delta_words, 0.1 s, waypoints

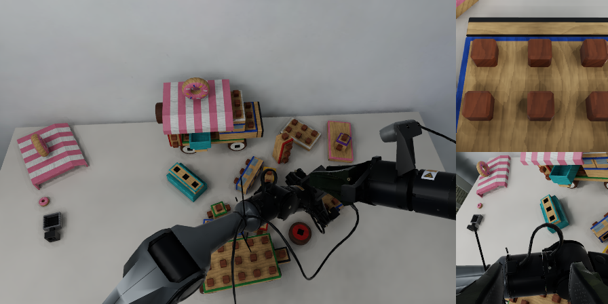R 155 475 259, -71 54 45, 70 52 48, 41. L 231 777 367, 61 70 37, 52 -1 -85, 95. Camera 800, 0 84 54, 100 0 0

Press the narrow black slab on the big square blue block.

R right 0 tipaway 0 open 1 L down 2 tipaway 0 open 4
